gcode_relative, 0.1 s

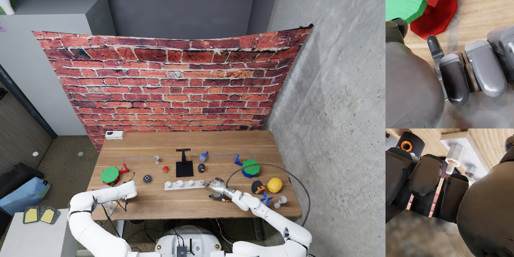R 473 -145 65, 29 21 -93, -80 -48 -35, 68, tips -75 -125 230, -71 -208 230, -30 -139 134, -6 -137 139, 10 -146 127. L 525 503 67, 83 55 -11, -5 -13 -99, 31, tips -59 150 218, -58 191 219, -28 153 120, -7 157 116, 12 162 110. Camera -71 -41 1339, 65 0 -76, -2 -100 -1

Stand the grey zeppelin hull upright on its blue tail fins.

T1 G91 G1 X3.1 Y-4.2 Z-1.8 A-6.4 B-4.8 C1.8 S73.9
T2 G91 G1 X0.0 Y0.0 Z0.0 A0.0 B0.0 C0.0 S33.5
